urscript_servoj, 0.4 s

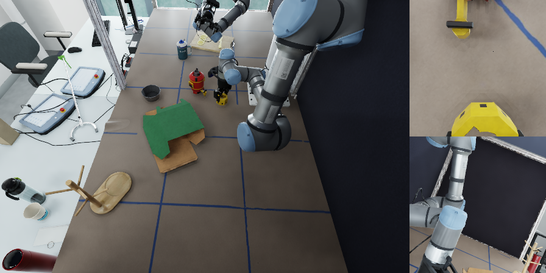R joints 43 -64 86 29 119 8, 417 -103 369, 0 100 -3, 92 1 39, 87. L joints -21 -118 -108 -89 -104 -32, 308 137 63, 1 0 -100, -69 -73 -1, 70. Camera 397 1103 1008, 1 -57 -82, -100 -3 1
servoj([0.7467, -1.1086, 1.4995, 0.4983, 2.0701, 0.1374]) # right
rq_move(2) # right
servoj([-0.3609, -2.0611, -1.8790, -1.5561, -1.8102, -0.5660]) # left
rq_move(53) # left

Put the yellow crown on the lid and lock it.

rq_move(1) # right
servoj([-0.5012, -2.1021, -2.1867, -1.3395, -1.9616, -0.4744]) # left
rq_move(169) # left
